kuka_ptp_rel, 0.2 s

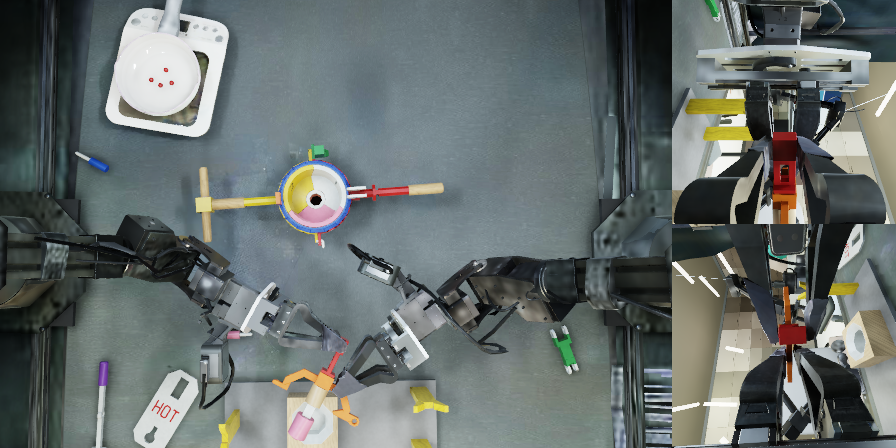R joints 4 17 44 -32 -66 104, -153 -2 148, -55 83 -1, 0 -1 -100, 6. L joints 1 17 47 33 -69 77, -100 3 148, -50 -87 0, 0 0 100, 17. Camera 0 7 849, 7 0 -100, 0 -100 0

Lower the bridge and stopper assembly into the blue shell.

R: PTP_REL {A1 0.19, A2 -0.04, A3 -0.02, A4 0.14, A5 0.21, A6 -0.07}
R: GRIP(0.0)
L: GRIP(2.1)
